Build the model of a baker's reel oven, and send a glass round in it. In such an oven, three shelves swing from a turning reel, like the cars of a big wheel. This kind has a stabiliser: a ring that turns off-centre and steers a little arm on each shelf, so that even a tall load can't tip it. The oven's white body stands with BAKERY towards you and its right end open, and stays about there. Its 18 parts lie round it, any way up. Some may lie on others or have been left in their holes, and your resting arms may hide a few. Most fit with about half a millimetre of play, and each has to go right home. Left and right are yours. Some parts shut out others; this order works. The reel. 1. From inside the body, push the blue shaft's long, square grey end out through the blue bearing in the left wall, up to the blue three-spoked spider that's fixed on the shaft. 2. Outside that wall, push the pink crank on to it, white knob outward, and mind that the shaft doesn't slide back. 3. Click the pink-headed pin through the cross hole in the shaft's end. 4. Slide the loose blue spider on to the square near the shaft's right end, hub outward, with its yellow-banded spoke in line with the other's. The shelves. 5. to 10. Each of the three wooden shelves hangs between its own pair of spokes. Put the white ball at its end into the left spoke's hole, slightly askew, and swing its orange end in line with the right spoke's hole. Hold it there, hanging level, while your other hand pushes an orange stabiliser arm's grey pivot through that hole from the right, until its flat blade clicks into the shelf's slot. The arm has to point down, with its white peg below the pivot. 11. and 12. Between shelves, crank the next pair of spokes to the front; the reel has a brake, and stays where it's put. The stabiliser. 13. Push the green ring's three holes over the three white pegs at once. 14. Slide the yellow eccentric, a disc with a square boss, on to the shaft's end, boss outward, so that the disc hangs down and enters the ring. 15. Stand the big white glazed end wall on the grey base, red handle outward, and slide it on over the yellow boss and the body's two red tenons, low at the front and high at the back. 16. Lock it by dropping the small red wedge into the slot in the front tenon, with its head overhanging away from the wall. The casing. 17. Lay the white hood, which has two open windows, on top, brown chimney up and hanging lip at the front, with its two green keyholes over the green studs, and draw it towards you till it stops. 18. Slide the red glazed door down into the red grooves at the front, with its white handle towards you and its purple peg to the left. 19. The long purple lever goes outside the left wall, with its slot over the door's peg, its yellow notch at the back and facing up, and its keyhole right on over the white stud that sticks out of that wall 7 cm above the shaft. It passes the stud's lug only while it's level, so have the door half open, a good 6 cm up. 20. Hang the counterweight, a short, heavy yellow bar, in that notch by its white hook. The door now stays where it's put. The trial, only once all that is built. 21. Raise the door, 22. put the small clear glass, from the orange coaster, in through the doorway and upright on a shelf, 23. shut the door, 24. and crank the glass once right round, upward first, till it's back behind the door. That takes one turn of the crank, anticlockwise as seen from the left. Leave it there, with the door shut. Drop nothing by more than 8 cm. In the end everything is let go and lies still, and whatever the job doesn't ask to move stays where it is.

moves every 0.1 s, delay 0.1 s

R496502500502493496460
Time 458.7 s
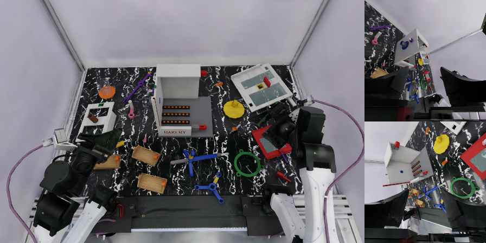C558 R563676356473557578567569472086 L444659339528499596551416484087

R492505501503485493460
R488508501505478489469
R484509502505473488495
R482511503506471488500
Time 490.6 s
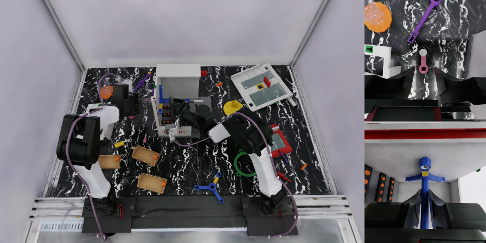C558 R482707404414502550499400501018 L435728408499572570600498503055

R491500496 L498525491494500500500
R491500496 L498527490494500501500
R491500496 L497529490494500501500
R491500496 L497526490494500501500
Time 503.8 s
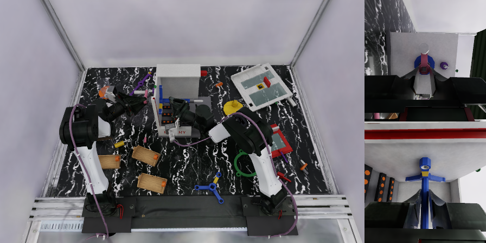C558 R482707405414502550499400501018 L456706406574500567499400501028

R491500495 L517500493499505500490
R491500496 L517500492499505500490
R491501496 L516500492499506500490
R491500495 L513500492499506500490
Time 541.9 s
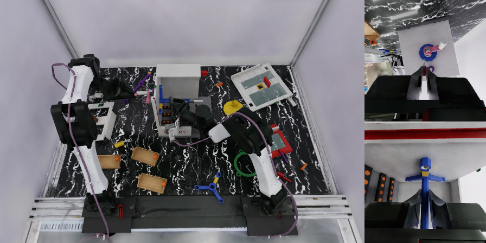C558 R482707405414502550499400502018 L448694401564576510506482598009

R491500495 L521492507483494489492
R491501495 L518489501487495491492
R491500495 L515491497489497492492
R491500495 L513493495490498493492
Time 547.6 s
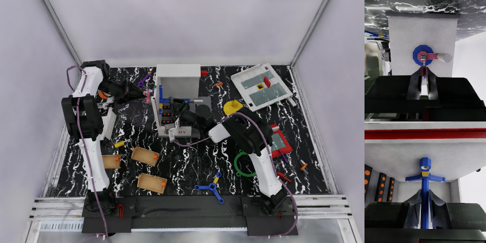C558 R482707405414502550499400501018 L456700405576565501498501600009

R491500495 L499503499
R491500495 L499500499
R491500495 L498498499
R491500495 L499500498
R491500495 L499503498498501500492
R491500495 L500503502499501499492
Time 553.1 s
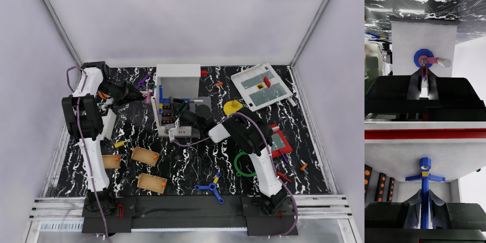C558 R482707405414502550499400501018 L454703405574567500497503600009

R491500495 L496513500499501504492
R491500495 L496515499499501505492
R491500495 L496517499498501505492
R491500495 L496519499498501505492
R491500495 L496521498498501504492
R491500495 L496521498498501504492
R491500495 L496521498498501504492
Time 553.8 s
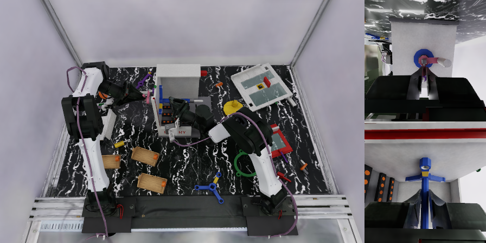C558 R482707405414502550499400501018 L454703405574567500498502600009

R491500495 L496519498498501504492
R491500495 L496518498498500504492
R491500495 L496518498497500505492
R491500495 L496518498497501505492
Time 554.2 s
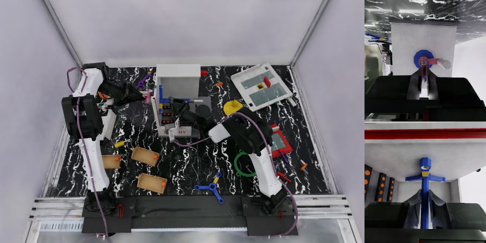C558 R482707405414502550499400501018 L454704405575567501497502600009

R491500495 L496517498497501505492
R491500495 L496517498497501505492
R491500495 L496517498497501505492
R491500495 L497516498497501505492
R491500495 L497516498497501505492
R491500495 L497515498497501504492
R491500495 L497514498498501504492
R491500495 L497514498498501504492
R491500495 L497514498497501504492
R491500495 L497514498497500504492
R491500495 L497513498497500504492
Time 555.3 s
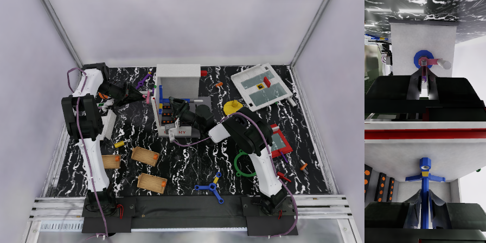C558 R482707405414502550499400501018 L455704405575566501497502600009

R491500495 L497513498497501504492
R491500495 L497512499497500504492
R491500495 L497512499497500504492
R491500495 L497512499497500504492
R491501495 L497512499497500504492
R491501495 L497512499497500504492
R491500495 L497512499497500504492
R491500495 L497512499497500504492
R491500495 L497512499497500504492
R491501495 L497511499498500504492
R491501495 L497511498498500504492
R491500495 L498506499499500502492
R491500495 L500500500500500500492
R491500495 L500500500500500500524
R491501495 L500500500500500500524
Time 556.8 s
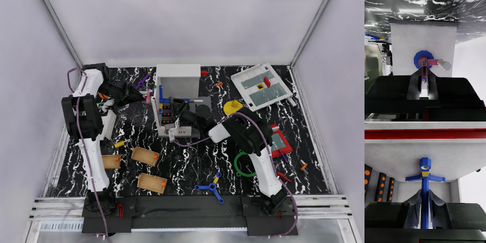C558 R482707405414502550499400501018 L455704405575566501497502600010

R491500495 L500500500500500500522
R491500495 L500489503502499497500
R491500495 L500481505504498495500
R491501495 L500480505504498495500
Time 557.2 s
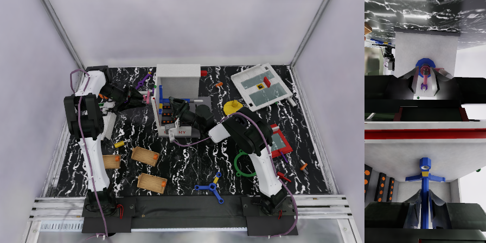C558 R482707405414502550499400501018 L454710403571570497499506600032

R491500495 L500480505504498495500
R491500495 L500481505504498495500
R491500495 L501482504504499496500
R491500495 L500485503503499497500
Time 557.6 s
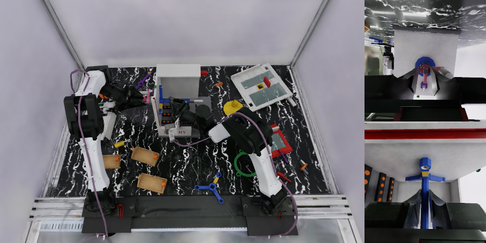C558 R482707405414502550499400501018 L455709404573568497499505600032

R491501495 L499488502503499499500
R491500495 L498492500
R491500495 L498496499
R491500495
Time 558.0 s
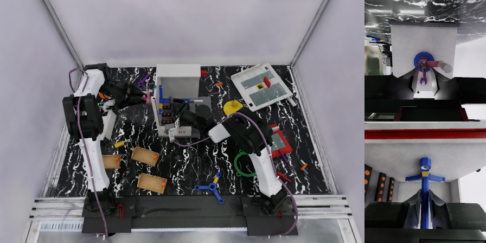C558 R482707405414502550499400501018 L455705405574567500498501600032

R491500495 L499503499
R491501495 L500505499
R491500495 L500504499
R491500495 L500504499
R491500495 L500504499
R491500495 L500504499
R491500495 L500504499
R491500495 L500504499
R494501497 L500504499
R496501498 L500504499
R499501499 L500504499
R500501500 L500504499
R500501499500500500524 L500504499
R499501499500500500524 L500504499
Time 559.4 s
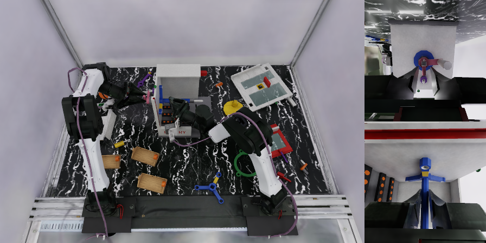C558 R482707405414502550499400501019 L455704405574567501498500600032

R499501499500500500522 L500503499
R512501513500507500500 L500503499
R525501527500514500500 L500503500
R527501530500515500500 L500502500
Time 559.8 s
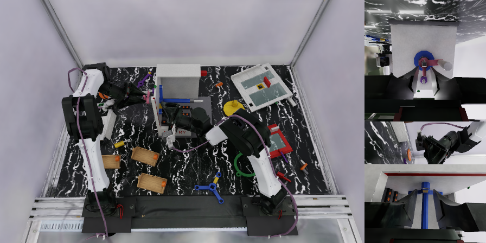C558 R474707396407502537499400501041 L455704405574567501498501600032

R524501527500514500500 L500502500
R517501520500512500500 L500502500
R510501512500510500500
R505501507500507500500
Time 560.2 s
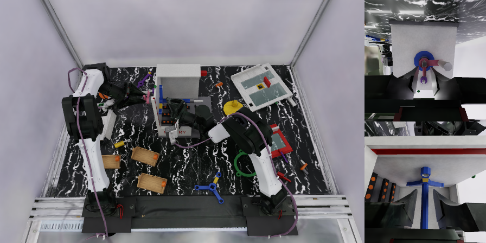C558 R480707402410502544499400501041 L455705405574567501498501600032

R503501504500505500500
R502501502
hold
hold
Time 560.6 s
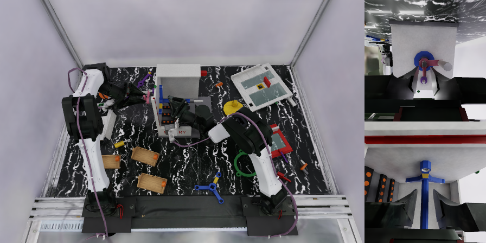C558 R481707404413502550499400501041 L455705405574567501498501600032

R499501498
R498501498
R498500498
R498500498
R498500498
R498499498
R499500498
R508496495500504500500 L495497497499501499500
R517492491500508501500 L490495493498502498500
R521492482499509500500 L482493493498502498500
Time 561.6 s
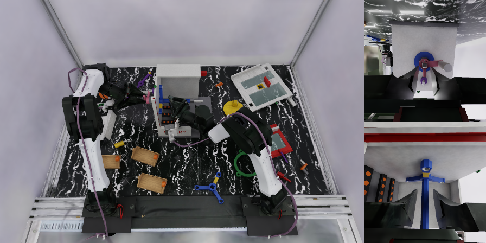C558 R482708404414502551498400501041 L455705404574567500498503600032

R521485475499507500500 L474489497
R517491474495505495514 L468486501503501499500
R514503474491502491514 L465485503504500500500
R512516477486501486511 L471487501503501500500
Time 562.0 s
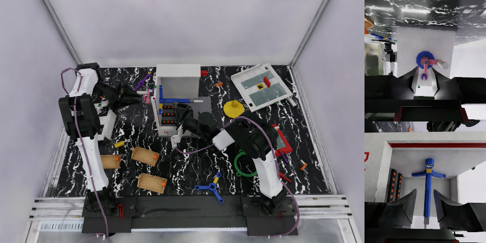C558 R487709396416506555495400504050 L447704404575566499497505600032

R512529478482499481500 L476490500
R512536478480498478500 L487492499502502500500
R513538477479497477500 L494494499
R515535472478495476500 L498494499
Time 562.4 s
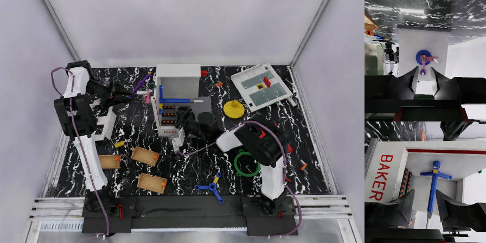C558 R489712391418523552483403516055 L440703405575566500496504600032

R517535467476494474500 L499494500503501501500
R522530460475493474500 L498494501503501501500
R524525454474491474500 L498494501503501501500
R528521446473490475500 L499494501503501500500
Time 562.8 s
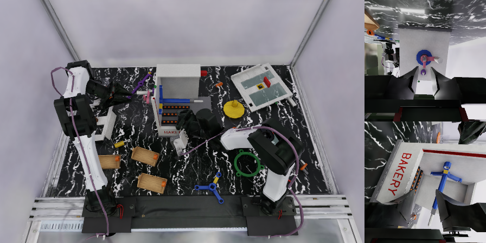C558 R493715386423544546466411529055 L440703404575566499497505600032

R531519441472489475500 L499494501503501500500
R526520449476491480500 L499495500
R527518447477491481500 L499496500
R529514446477491482500 L499497500
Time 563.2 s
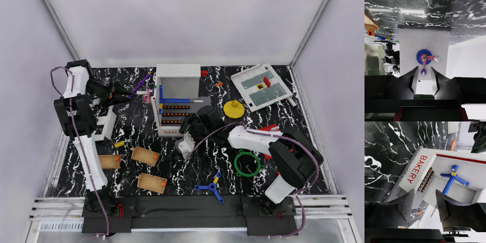C558 R500715376430563533450423541055 L440702405575566500498503600032

R524508454482492486500 L499498500
R521495454484492489500
R520492452484491490500
R516494459486492492500
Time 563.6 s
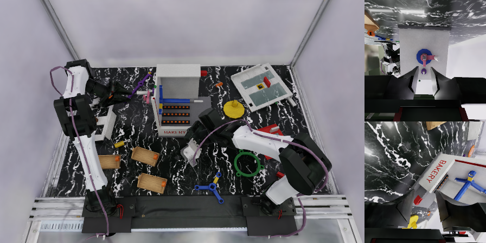C558 R507718365438576519439438550055 L440702405575566500498502600032

R518497455484491491500
R520500452482491490500
R523502445480490488500
R524502441478489488500
